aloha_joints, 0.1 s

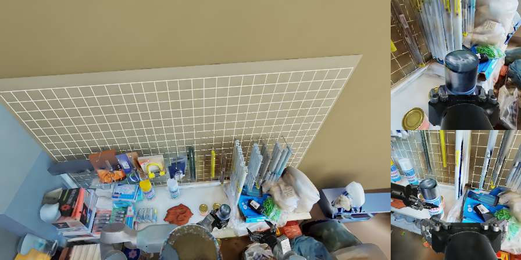R joints -110 77 72 137 17 -32 -39, 306 -323 198, 79 23 -56, 29 -96 1, 104. L joints 6 -65 66 -110 -67 23 -40, 400 -186 121, 52 -63 -58, -81 -59 -7, 68. Camera -55 -17 1283, 70 -3 -71, -8 -100 -3
[0.100, -1.141, 1.145, -1.913, -1.177, 0.406, -0.707, 0.65, -1.920, 1.350, 1.252, 2.383, 0.299, -0.557, -0.687, 1.00]

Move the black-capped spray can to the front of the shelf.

[0.110, -1.148, 1.159, -1.886, -1.154, 0.381, -0.687, 0.26, -1.920, 1.350, 1.252, 2.383, 0.299, -0.557, -0.687, 1.00]
